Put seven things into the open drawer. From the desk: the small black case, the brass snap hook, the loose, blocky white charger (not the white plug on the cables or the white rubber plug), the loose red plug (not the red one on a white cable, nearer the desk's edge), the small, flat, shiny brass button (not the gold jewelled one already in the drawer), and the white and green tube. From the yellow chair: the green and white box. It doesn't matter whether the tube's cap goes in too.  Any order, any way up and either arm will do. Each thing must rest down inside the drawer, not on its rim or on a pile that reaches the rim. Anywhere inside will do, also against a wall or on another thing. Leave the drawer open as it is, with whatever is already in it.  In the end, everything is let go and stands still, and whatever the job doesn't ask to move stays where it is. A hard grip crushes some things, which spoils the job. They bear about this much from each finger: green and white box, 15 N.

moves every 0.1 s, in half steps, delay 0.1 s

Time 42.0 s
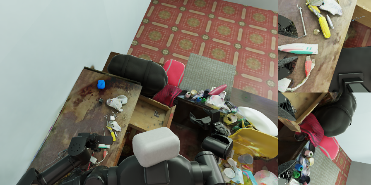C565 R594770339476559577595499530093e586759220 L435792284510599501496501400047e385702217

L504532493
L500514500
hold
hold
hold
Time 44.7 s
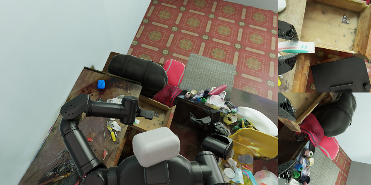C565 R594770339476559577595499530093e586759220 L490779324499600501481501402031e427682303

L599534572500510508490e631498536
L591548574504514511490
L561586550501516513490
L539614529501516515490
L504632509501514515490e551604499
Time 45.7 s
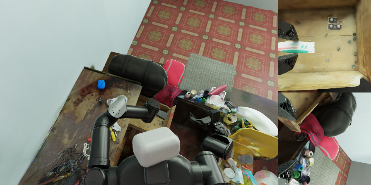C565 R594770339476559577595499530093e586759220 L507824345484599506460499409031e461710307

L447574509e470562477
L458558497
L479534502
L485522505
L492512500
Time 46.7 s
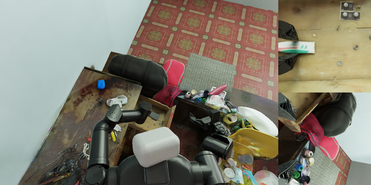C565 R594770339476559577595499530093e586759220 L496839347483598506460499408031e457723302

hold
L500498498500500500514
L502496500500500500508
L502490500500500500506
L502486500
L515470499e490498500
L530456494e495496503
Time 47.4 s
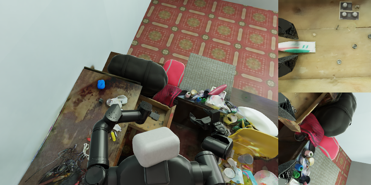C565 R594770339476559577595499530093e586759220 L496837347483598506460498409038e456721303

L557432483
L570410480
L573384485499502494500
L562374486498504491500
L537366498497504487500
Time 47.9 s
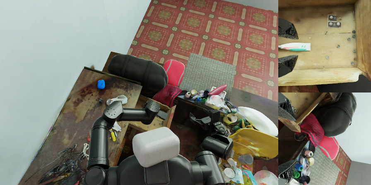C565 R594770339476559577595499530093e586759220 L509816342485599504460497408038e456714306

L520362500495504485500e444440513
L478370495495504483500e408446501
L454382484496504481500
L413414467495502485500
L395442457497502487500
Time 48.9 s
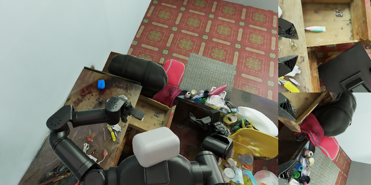C565 R594770339476559577595499530093e586759220 L476780325507600496454499411038e404694286

L372498447497500493500
L371498444495498493500
L371498444495498495500
L370500446497498495500
L370500448497498493500
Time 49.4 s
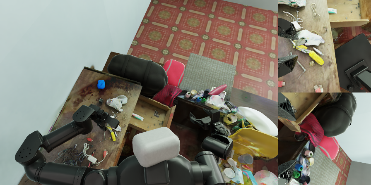C565 R594770339476559577595499530093e586759220 L444779311512599492452499412038e384692252

L370500448497498493500
L371500450497496495500
L389510456499496496500
L406518462
L443526470
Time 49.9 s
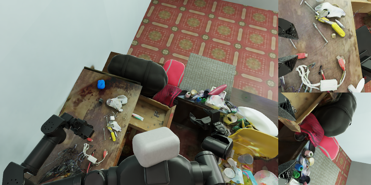C565 R594770339476559577595499530093e586759220 L415780299518598491451500413038e382693226

L470530479
L490518488
L495508493
hold
hold
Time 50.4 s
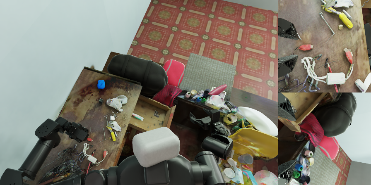C565 R594770339476559577595499530093e586759220 L409784296518598491452500412038e383693223

L505516497498500500491
L509530494498500500491
L512546490498500500493
L515556489
L513548488
L510534490
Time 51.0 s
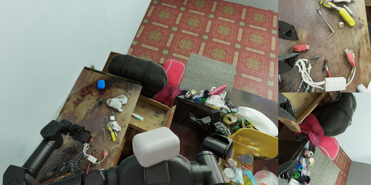C565 R594770339476559577595499530093e586759220 L411793294518598491453500412030e382693225

L505524495
L503518496
L500510498
hold
hold
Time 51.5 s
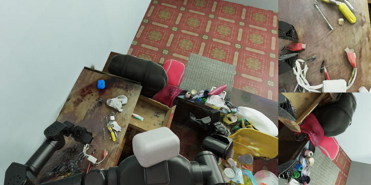C565 R594770339476559577595499530093e586759220 L412798293518598490453500412030e382694227

hold
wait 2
L500500500500500500470
L500500500500500500470
L500500500500500500480
L500500500500500500482
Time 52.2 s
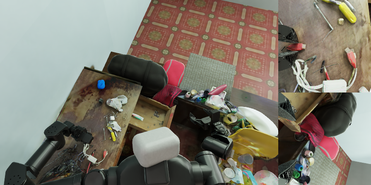C565 R594770339476559577595499530093e586759220 L412798293518598490453500412019e382694226

L500500500500500500482
L500500500500500500482
L500480500
L500460500
L513420515504498501490
L526394524506498501490
L565414552508498502490
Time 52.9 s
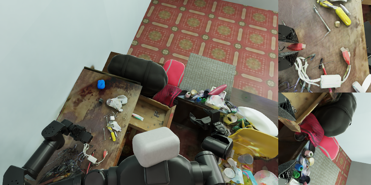C565 R594770339476559577595499530093e586759220 L413788293517598489453498412019e382693225

L595448571507498504490
L617476576505502503490
L619492576
L621498577504502503490
L619500576505502503490
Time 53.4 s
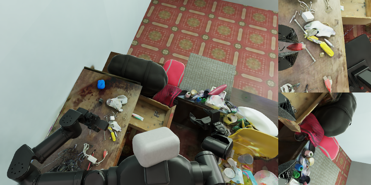C565 R594770339476559577595499530093e586759220 L437779311515599494457501410019e383693245

L621498575505502503490
L619500574
L619500574504502503490
L618500578505500503490e590494625
L621500577504500503490e600496615
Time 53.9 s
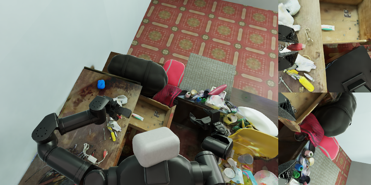C565 R594770339476559577595499530093e586759220 L467780331512599498458503409019e397693279

L617500578503500505490
L617508576505498503490
L617516574505498503490
L607544565505496505490
L597568563507494508490
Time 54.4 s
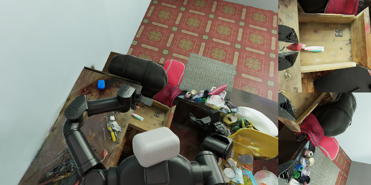C565 R594770339476559577595499530093e586759220 L495783350508600502459505409019e425696302

L558604537508494510490
L527628516508494510490
L502644500504494509490
L496642501504496509490
L489634504501498506490
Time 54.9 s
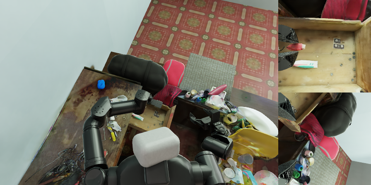C565 R594770339476559577595499530093e586759220 L506811359500599511464510407019e447711306

L489626506
L486598509
L489576506e534552474
L493548505e523538480
L499532496
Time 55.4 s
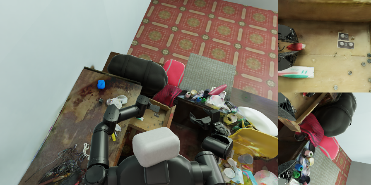C565 R594770339476559577595499530093e586759220 L503837362497599512463510408019e457725301

L502512500
L504502503
hold
hold
hold
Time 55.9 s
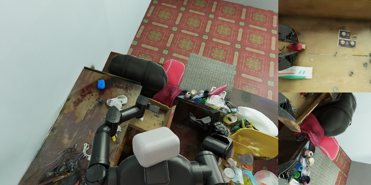C565 R594770339476559577595499530093e586759220 L503839362498599511464509407019e459728299

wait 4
L500498500502498500518
L500496498502498500518
L498492498500500500515
L496488501500500500507
L498466500
L503448496
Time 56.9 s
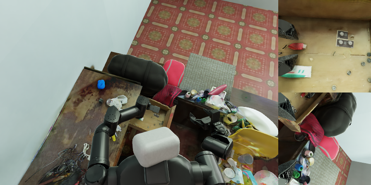C565 R594770339476559577595499530093e586759220 L504837361498599511464510407035e457726300

L509412494500502500500
L511386488500506500500e447452519
L512368492500522500500e439438520
L509366494500536500500
L502368500500550500500
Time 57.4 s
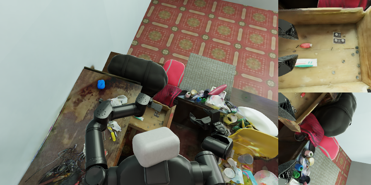C565 R594770339476559577595499530093e586759220 L506813357498600509454508412035e446715304

L494376501498560502500
L476396499499560504500
L466410495499560504500
L450434483497560505500
L441448479497560504500
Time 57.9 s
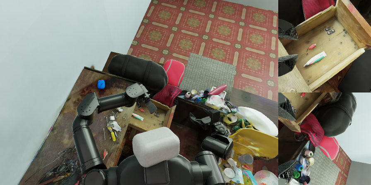C565 R594770339476559577595499530093e586759220 L504786354502600506414505450035e432696305

L425468470497560504500
L415478466497560504500
L410488461497558504500
L408494460497556504500
L416508460495548503500
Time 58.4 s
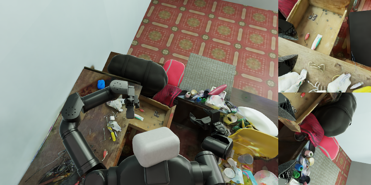C565 R594770339476559577595499530093e586759220 L485780344502600502400501506035e420689300

L426518464497538504500
L450524475498520502500
L473526482
L490518490
L495508493
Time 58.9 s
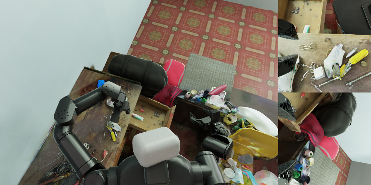C565 R594770339476559577595499530093e586759220 L472784338500600500404500529035e413689296

hold
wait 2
L502522502
L503540505
L504558503
L502564502
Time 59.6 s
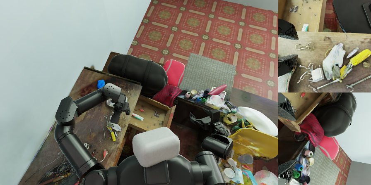C565 R594770339476559577595499530093e586759220 L471790338500600500404500528035e414691296

L500550498
L501530496
L502512498
L502504500
hold
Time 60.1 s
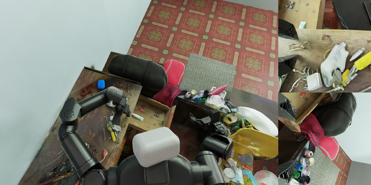C565 R594770339476559577595499530093e586759220 L471798338500600500404500528035e416696297

hold
hold
hold
L500502498500500500465
L500502498500500500465
L498502498500500500474
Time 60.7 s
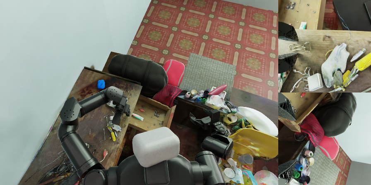C565 R594770339476559577595499530093e586759220 L472798339501600500404501528022e416696297

L494504499500500502485
L494504499500500502485
L494504499500500502485
L494484499
L494464499502498502490
L512424501504492501490
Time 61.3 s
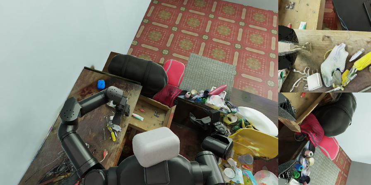C565 R594770339476559577595499530093e586759220 L472796338500600499404500528016e416695298

L526394503504488499490
L571412503508480500490
L608444500510472502490
L632480485508474502490
L635498488508474502490
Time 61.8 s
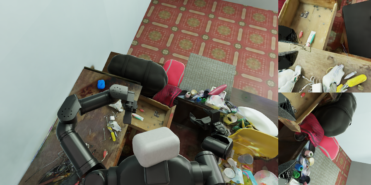C565 R594770339476559577595499530093e586759220 L487779338498600505400497508016e419689299

L635524481508470502490
L632540483510466502490
L603574485510464502490
L576602489510462502490
L532628492505462505490
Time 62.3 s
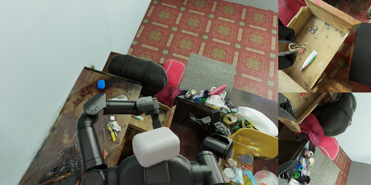C565 R594770339476559577595499530093e586759220 L517790337493599513403497475016e442699307

L509636494505468505490
L491638504505472503490
L487638503504478503490
L482630508502486502490e532586464
L484622509500492502490e531580460
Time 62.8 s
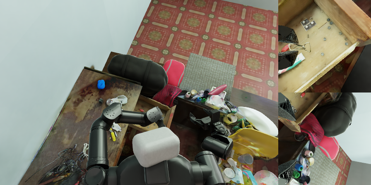C565 R594770339476559577595499530093e586759220 L519824339487598516413497452016e456719304

L486596507498494502490
L490570508
L492544509
L493530503
L498514502e501518488
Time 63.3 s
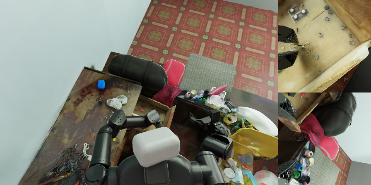C565 R594770339476559577595499530093e586759220 L516844341486598516414496449016e462731297

Le496512491
hold
hold
hold
L500496500500498500520
L500494500500500500520
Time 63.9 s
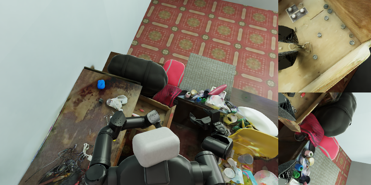C565 R594770339476559577595499530093e586759220 L516845341486598516414496449017e462733296

L502490498500500498517
L500486500500500500507
L504464501
L509444498e470494506
L513410495503496496500e457484511
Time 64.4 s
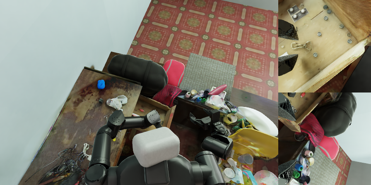C565 R594770339476559577595499530093e586759220 L516840340485598515414495449034e460731297

L520388484499492494500
L523368488500484492500
L520360494499474487500
L513360495497460483500
L511360496496450481500
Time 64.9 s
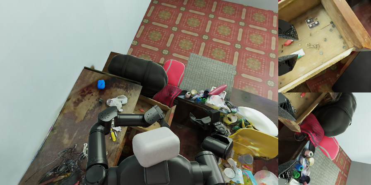C565 R594770339476559577595499530093e586759220 L519810336488599511424498435034e450724301

L487370483496446479500
L463378472497444477500
L426412456496450479500e413458498
L404438449498454481500e397460484
L383466445496462489500
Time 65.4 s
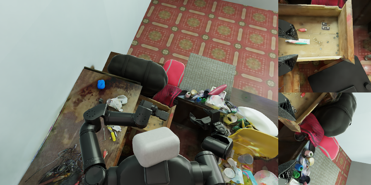C565 R594770339476559577595499530093e586759220 L508783328503600504465505407034e435717300

L382484438496468489500
L381494436496468489500
L381496436496470489500
L379498434496470489500
L377498435496468489500
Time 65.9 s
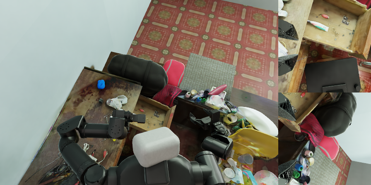C565 R594770339476559577595499530093e586759220 L478779313511599503494504400034e407718281

L379498436496468489500
L378498438496468489500
L392506449498472491500
L412512461498478498500e454432386
L422512465500482498500e450356438
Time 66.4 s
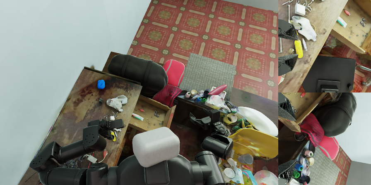C565 R594770339476559577595499530093e586759220 L454781299520598503517499402034e388715247

L443514478502490498500e461274484
L461518484504492499500e476302497
L471510492505488497500e490354500
L478500497502490498500e498414500
L482498500
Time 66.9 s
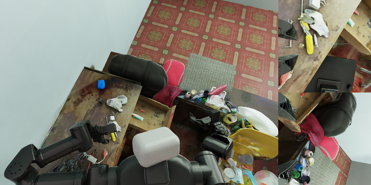C565 R594770339476559577595499530093e586759220 L445785295521598505523500403034e382688240

hold
hold
hold
L505518503
L509538504
L517554495
